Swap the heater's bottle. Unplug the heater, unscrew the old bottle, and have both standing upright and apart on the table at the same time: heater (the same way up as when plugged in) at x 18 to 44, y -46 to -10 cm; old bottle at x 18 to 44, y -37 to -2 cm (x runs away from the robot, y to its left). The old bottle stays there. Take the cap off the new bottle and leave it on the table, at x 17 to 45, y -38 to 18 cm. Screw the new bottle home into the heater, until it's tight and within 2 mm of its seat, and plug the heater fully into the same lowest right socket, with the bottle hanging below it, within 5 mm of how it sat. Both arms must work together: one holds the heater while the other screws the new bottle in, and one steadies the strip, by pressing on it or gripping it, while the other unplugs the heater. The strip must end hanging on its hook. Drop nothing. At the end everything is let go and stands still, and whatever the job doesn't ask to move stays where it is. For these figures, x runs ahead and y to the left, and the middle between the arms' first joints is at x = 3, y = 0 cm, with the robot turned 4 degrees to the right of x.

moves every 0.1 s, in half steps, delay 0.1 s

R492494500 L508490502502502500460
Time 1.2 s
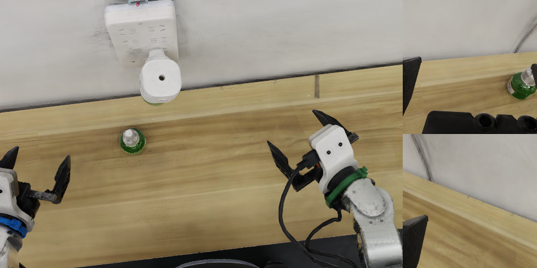C576 R537718313452540578585501552082e566696233 L440722304525539589597484480081e446696221

R482488497500498502500 L516480507504504500460
R462474496500496506500 L533458514508510502460
R448462496502494508500 L545446518510512502460
R448464496500496508500 L545446516510512500464
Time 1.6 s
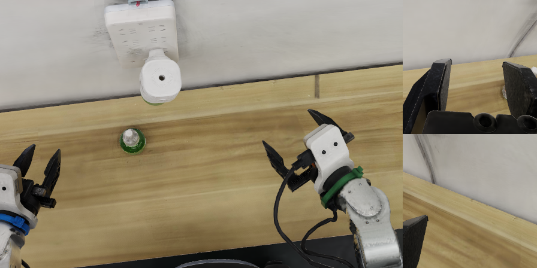C576 R534715313451539578585502553082e565696233 L443718306527537589596486477028e446696222

R434456491500494510500 L555432523514516501481
R420446490499492512500 L567418527516518503500
R405436486499490514500 L577404530518522503500
R403436483499490514500 L581404528518522503500
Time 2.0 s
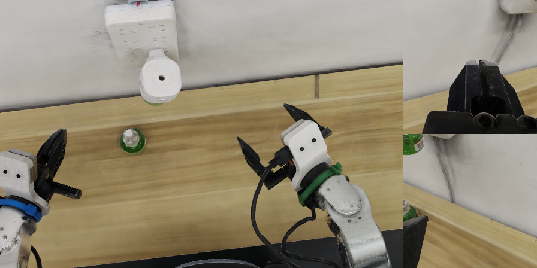C576 R523707312447535577583506555082e562698237 L453706310534529589594490467000e445696224

R403440485497490512500 L579406530518522503500
R402442487497490512500 L581410530516522503500
R422460494498490508500 L565436531510516502500
R444480501498492504500 L547464528504510502500
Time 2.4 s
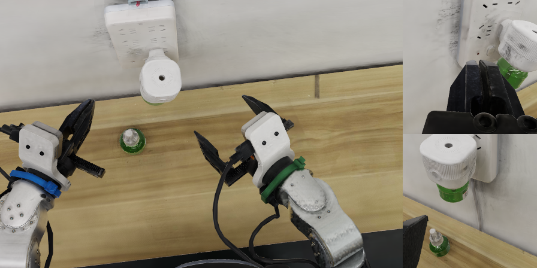C576 R507695312441530575581512558082e554700245 L466689316545520587589496455000e444695233

R462490506498494500500 L531484525
R466496506 L523488523
R472496505 L519492519498502500500
R476498503 L515494515
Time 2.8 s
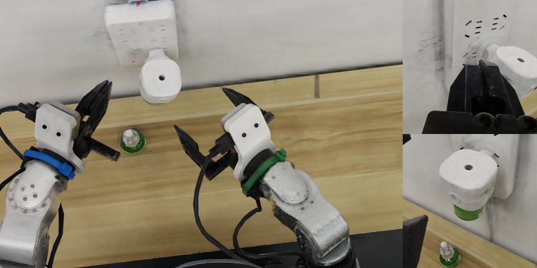C576 R501692314440530574579512559082e549700250 L472684321547519586588498453000e444694241

R480498503 L513496515
R482498505 L511496517
R484498507 L511496517
R484498507 L509496516
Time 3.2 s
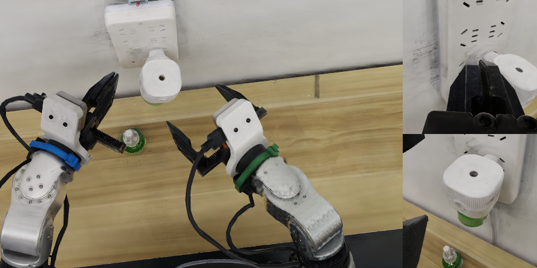C576 R499692315440530574579513560082e547699252 L474684323548519586588498452000e445694244

R486500505 L507496512
R488498501 L506498508
R490498500 L502498504
R490496498 L502498504
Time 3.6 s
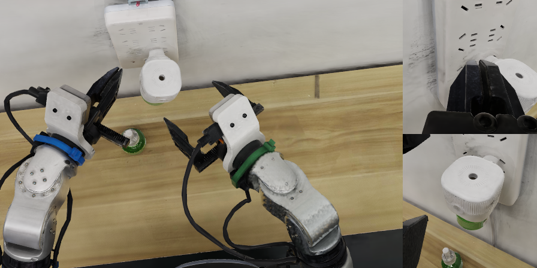C576 R498692316440531574579513560082e546699253 L475684324548519586587497452000e445694246

R490496498 L502496504
R490496498 L502496504
R490496498 L502494504
R490496498 L500496502
R490496498 L500496502
R494498498 L500496502
L500496502
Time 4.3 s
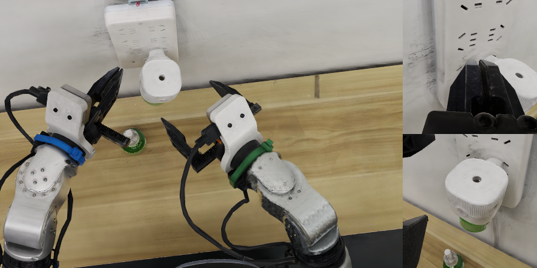C576 R498692316439530573579513560082e546699253 L475684325548520586587497452000e445694246

L500496502
L500496502
L500496502
hold
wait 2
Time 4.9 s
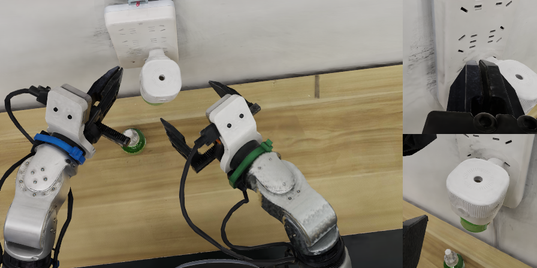C576 R497692316439530573579513560082e546699253 L475683325548519586587497452000e446694246

R490504510500500502500 L505500512502502500500
R479506519 L509500520
R464512536500502504500 L518506537
R454516546 L524510547
R456520546 L522512543
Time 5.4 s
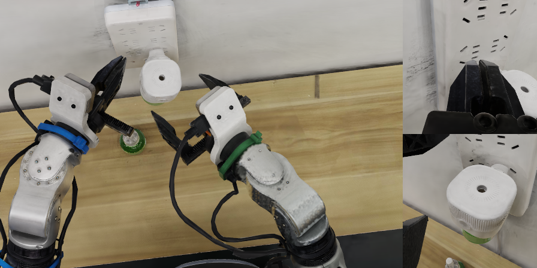C576 R493693320438529573578514560082e544698255 L477683329548518586587498451000e447693249

R462520542500502502500 L515512531
R473516531 L507510518
R479510523 L505504516
R489504514500500500460 L499500514
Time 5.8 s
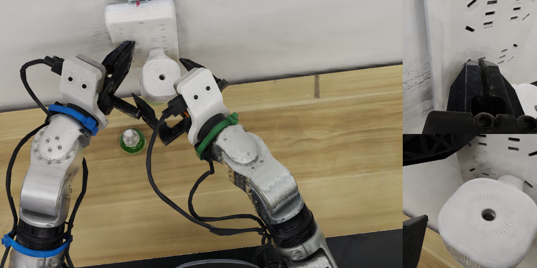C576 R487696326439530573579515560082e539696259 L479684335549519585587497451000e449692254

R496498506500500500460 L495498512
R498496502502500500460 L492496510
R498494500502500502460 L490496508
R496498498500500500460 L490496508502494504500
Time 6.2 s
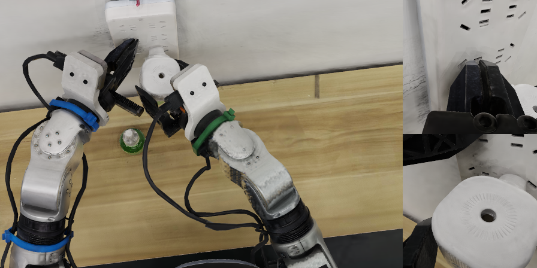C576 R486697327439530573579515559061e539695260 L480684335551519584586496449000e450692255

R496502496498500500460 L490496508502494504500
R496504492496500496490 L490496508502494504500
R495506486492498494490 L490496508502494504500
R497506482490496492490 L490496508502494504500
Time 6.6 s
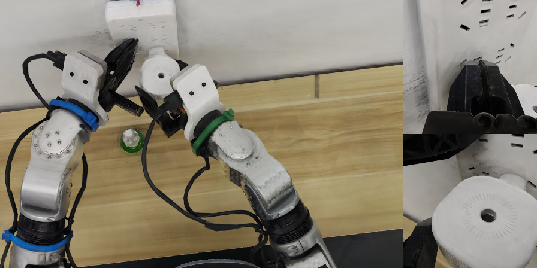C576 R486697327440531574580514559061e538695260 L480684335551519584586496448000e450692255

R499506478488496491490 L490496508504494504500
R498506466488494495490 L488496507504494502500
R496508456488494497490 L486494509504492502500
R507510436494492496490 L481496511502490504500
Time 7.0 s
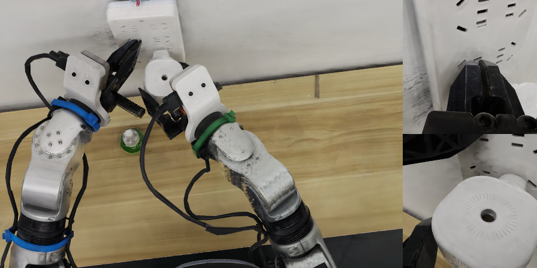C576 R488696326443536574581512557061e538695260 L481684335553519583585496447000e450692255

R520512423496490492490 L479496511502488504500
R541496430509494488490 L488498507502494502500
R545488434515494489490 L488496507502494502500
R535490446510492490490 L488496507502494502500
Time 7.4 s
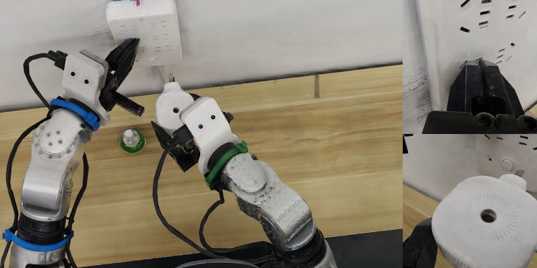C576 R493699314443541571580507560061e542698254 L480684335551519584585497448000e449692255

R524490459508494494490 L480494495502494502500
R520490467506494496490 L475492483502494502500
R513496477 L464488458502494502500
R503494486 L467482438
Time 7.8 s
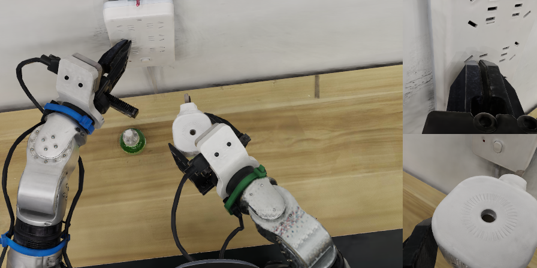C576 R498699307443541571578500562061e548700249 L477684334548519586587498451000e448692253

R496496494 L475480443
R498498496 L487488439
R498500496 L495502430
R498500496 L497506428
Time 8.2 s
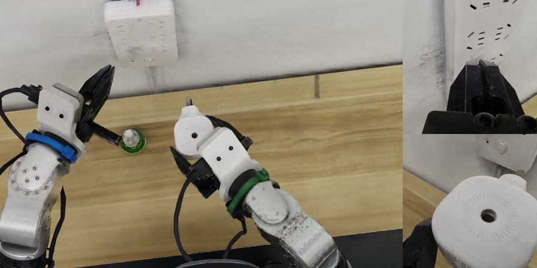C576 R498698306443541571578499563061e549700249 L472684323547520586588498452000e445694244

R498498496 L509510432502502500540
Re512498503 L519520435502502500540
Re514498503 L525528431502502500540
R498496498 L527530433502502502539
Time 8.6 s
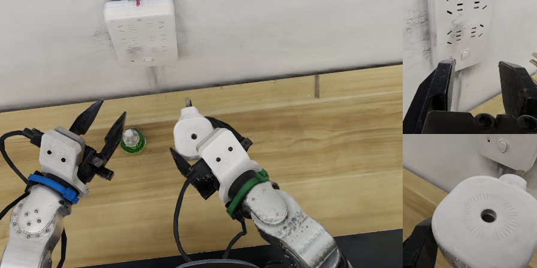C576 R498699306443541571578499563061e549700249 L473689311547521586588497452037e445696231

R496498500 L529532433502502502526
L531534433502504502512
L535536434
L539536434
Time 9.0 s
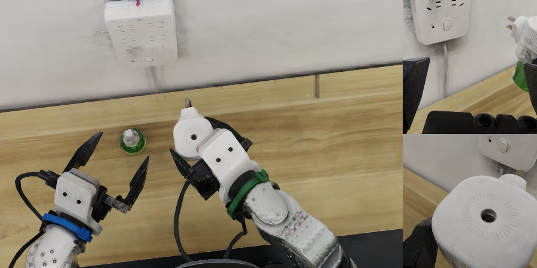C576 R498699306442541571578500563061e550699249 L476696299546522586588498453069e448696217

L539534436
L530520455
L537516480
L542516494
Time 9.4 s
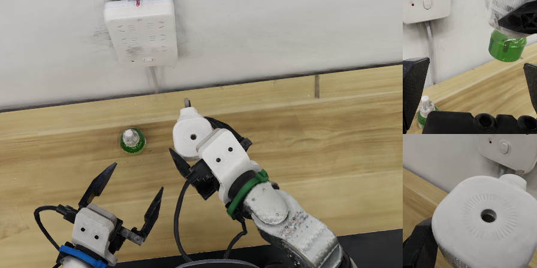C576 R498698306442541571577500563061e551699249 L481701291547521586588500452069e452693206

L544520494e508506504
Re512496503 L540520492e504504504
Re514496505 L534518492494502500500
L526514493
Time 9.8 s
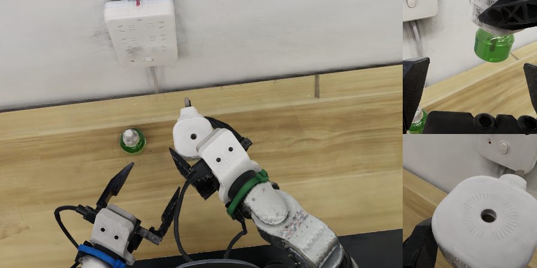C576 R498698306443541571578500563061e551699249 L487703291547520586588500452069e454695207

R496498496 L522510495
L522506497
L524504501
L524506501
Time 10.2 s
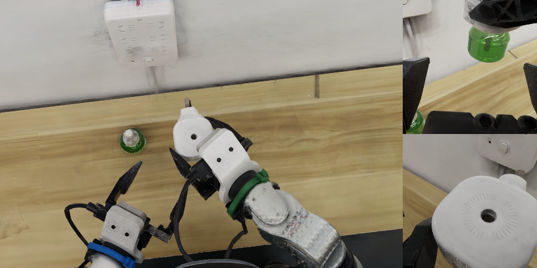C576 R498698306442540571578501563061e552699250 L489704292547521586588501452069e455696209

L520508499
L514510495
L510508492
L508506490
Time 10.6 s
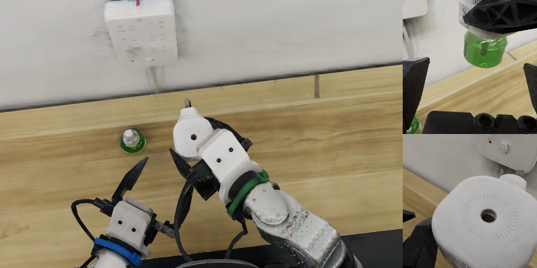C576 R498698305442541571578500563061e552699250 L491704293547522586588501452069e455697211

L508502490
L508504490
L508504492
L508502490
L508504490
L510502490
L510502492
L508502490
L508502492
L508502490
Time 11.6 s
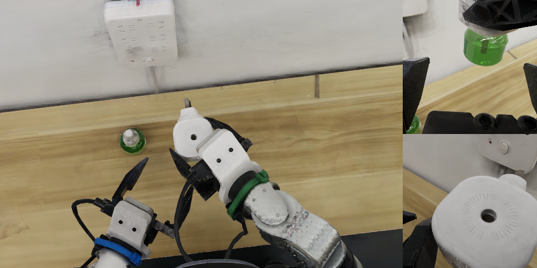C576 R498698305442540571577500563061e552699250 L491705293547522586588501452069e456697211

R500502502500500496490 L516504501
R500502504498498492490 L523508513
R500504502498500494490 L537516530
R500506500 L544524540
R502506500 L544526540494502498500
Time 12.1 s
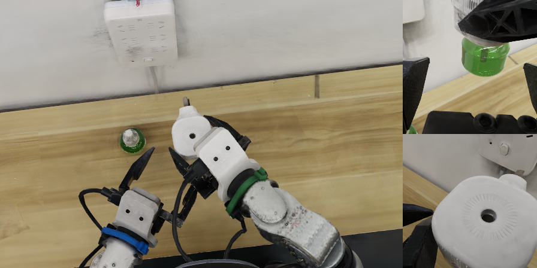C576 R498698306443542571577498564061e551698252 L494705299547520586588501452069e457700216

R502506500 L541526532494504498500
R502506500 L531522519494504500500
R502506500e512496507 L525518513
R502506500e512496507 L518512503496502500460
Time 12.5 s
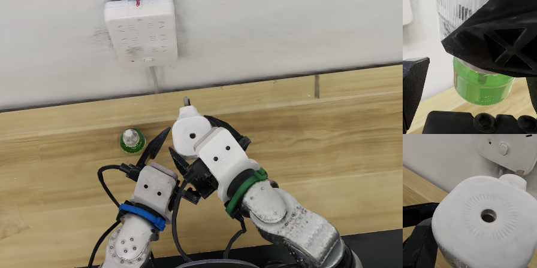C576 R498698306443542571577498563061e552698252 L499707306547521586588500452069e461703224

R498504498 L514508497498502498460
R496502498 L510506492498502498460
R498504498 L504504494498500498460
R496504498 L504504494498500500460
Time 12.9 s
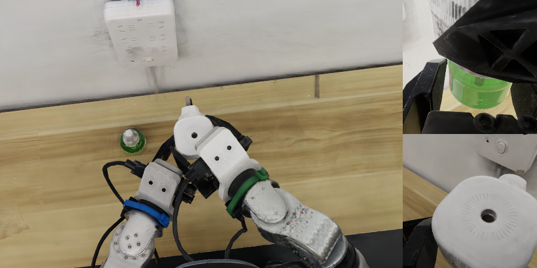C576 R498698306444542571578497563061e553698252 L500708306548522585587500451043e461703225

R496504498 L504504494498500500460
R496504498 L504504494
R496502498 L504504494
R496502498498490500490 L504504494498508498490
R496502498498480500490 L506504494498518500490
R494502496498468502490 L508504492498532498490
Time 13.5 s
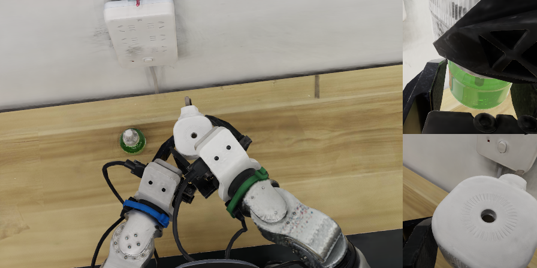C576 R498698306442542570576497565061e554697253 L500708306549522584586500450043e461703226

R494502496496460502490 L508506492498540498490
R492502496496456502490 L508504490498546496490
R492500496498454504490 L506502492498546496490
R492498494498454504490 L506502490496546496490
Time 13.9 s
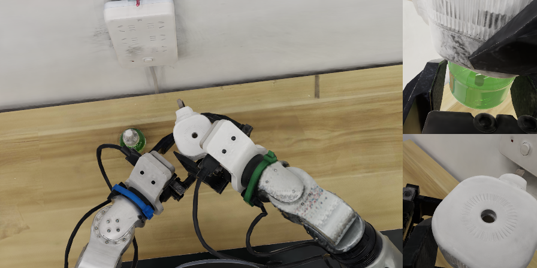C576 R498699306428544554559498581061e562692257 L501709306567522571573501431043e455701231

R492498496500454504490 L506502490496546496490
R492496496500454504490 L506502490498546496490
R492496494500454504490 L506502490498548496490
R494494494500454504490 L506504490498548494490
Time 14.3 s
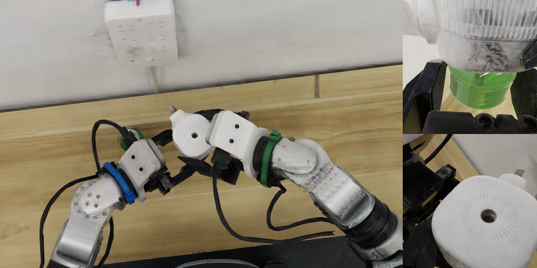C576 R497699305417545533536499593061e567686261 L501710306583523550552500414043e451699238

R494494494500452504490 L507508488498548496490
R494494494500458504490 L507510488498540496490
R494494496502466504490 L504508490498534496490
R496486498502480504490 L506518492498520494490
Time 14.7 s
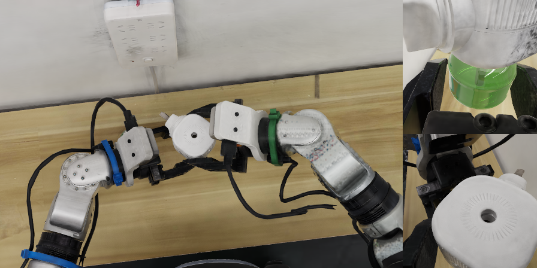C576 R497700305411545510511500599061e566682266 L502711305593524527528500404043e451697247

R498478500502492504490 L506528494498510494490
R496464500 L504546496
R500458504 L502558498
R526464511502514502490 L504556494500492502490
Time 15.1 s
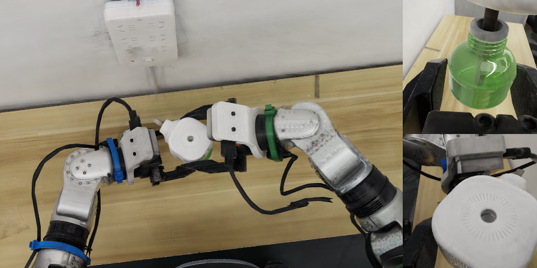C576 R496697303410543503503500600061e566681267 L503717305595521521522498403043e454697250

R549476512502524502490 L509546486500484506490
R572482511502536502490 L513532485500480506490
R580482512502540504490 L521524487500482504490
R560480511504532504490 L516514493500488502490
